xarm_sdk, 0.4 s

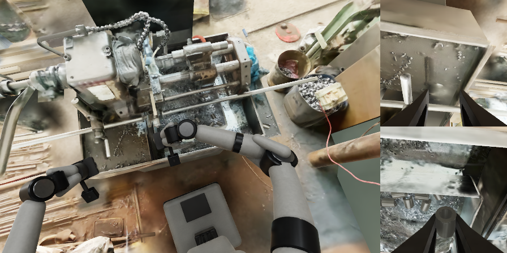R 463 -2 149, 19 -2 -98, 6 100 -1, 19. L 451 314 213, 28 2 -96, -5 100 0, 34. Camera 256 -22 986, 26 -10 -96, -35 -94 0
right.set_servo_cartesian([463.4, -2.5, 148.9, -179.4, 10.9, 176.5])
right.set_gripper_position(180)
left.set_servo_cartesian([450.8, 313.8, 213.5, 179.9, 16.4, -177.0])
left.set_gripper_position(319)

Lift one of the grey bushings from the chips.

right.set_servo_cartesian([456.8, 66.7, 157.3, -180.2, 11.5, 175.4])
right.set_gripper_position(0)
left.set_servo_cartesian([450.7, 313.5, 213.6, 179.9, 16.3, -177.0])
left.set_gripper_position(324)
